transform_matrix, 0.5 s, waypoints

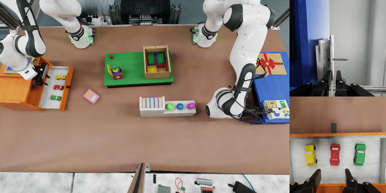R 437 -650 153, 0 0 -100, 100 -4 0, 50. L 661 736 216, -1 100 0, 0 0 100, 13. Camera 853 32 1049, -32 -1 -95, 0 100 -1
right matrix: 0.044 0.999 -0.002 0.437 0.999 -0.044 0.004 -0.650 0.004 -0.002 -1.000 0.153; gripper: 0.050
left matrix: -1.000 -0.002 -0.011 0.661 -0.011 0.004 1.000 0.736 -0.002 1.000 -0.004 0.216; gripper: 0.013

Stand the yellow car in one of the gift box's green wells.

left matrix: -1.000 -0.002 -0.008 0.671 -0.009 0.257 0.966 0.693 0.000 0.966 -0.257 0.242; gripper: 0.014
